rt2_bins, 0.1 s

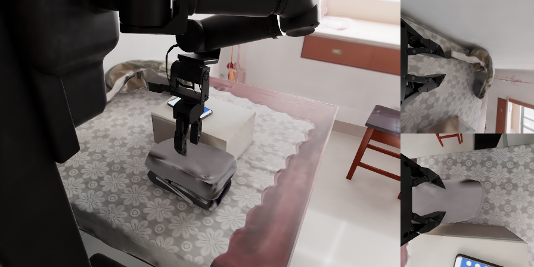R 190 -195 147, -2 1 -100, 100 -5 -2, 61. L 293 287 155, 78 11 -61, 14 -99 0, 42. Camera -463 -568 749, 72 37 -59, 46 -89 1

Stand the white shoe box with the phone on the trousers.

0 138 124 131 131 128 135 28 128 128 128 128 128 128 48
